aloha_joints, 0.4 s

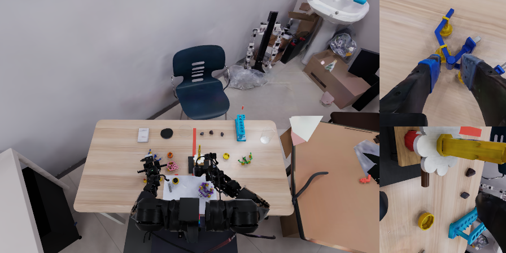R joints 19 29 -54 91 -30 20 -35, 340 -63 110, 71 21 -67, 68 6 73, 80. L joints -13 -22 25 49 -44 18 -7, 379 262 43, 83 24 -51, 29 -96 0, 19. Camera -139 9 1249, 53 2 -85, 1 -100 -2
[-0.221, -0.378, 0.445, 0.854, -0.767, 0.308, -0.129, 0.21, 0.323, 0.504, -0.947, 1.586, -0.529, 0.352, -0.619, 0.88]

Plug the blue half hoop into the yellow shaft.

[-0.203, -0.401, 0.442, 0.925, -0.767, 0.339, -0.085, 0.00, 0.305, 0.547, -0.957, 1.590, -0.552, 0.294, -0.526, 0.89]
